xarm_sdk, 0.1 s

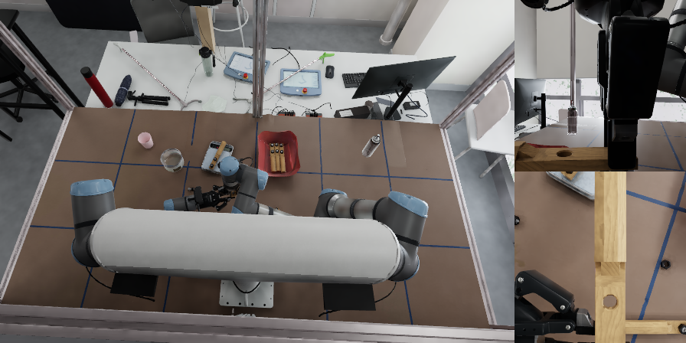R 355 90 254, 0 0 -100, 30 -95 0, 26. L 355 98 223, 25 -97 0, -97 -25 -1, 21. Camera -155 -25 1609, 42 0 -91, 4 -100 2
right.set_servo_cartesian([355.4, 90.2, 253.6, -179.8, -0.2, 17.4])
right.set_gripper_position(253)
left.set_servo_cartesian([354.6, 98.0, 222.5, -109.4, -89.7, -146.2])
left.set_gripper_position(199)

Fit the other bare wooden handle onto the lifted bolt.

right.set_servo_cartesian([354.4, 90.3, 244.8, -180.1, -0.1, 17.5])
right.set_gripper_position(1)
left.set_servo_cartesian([354.7, 98.3, 222.7, -97.0, -89.7, -158.6])
left.set_gripper_position(1)
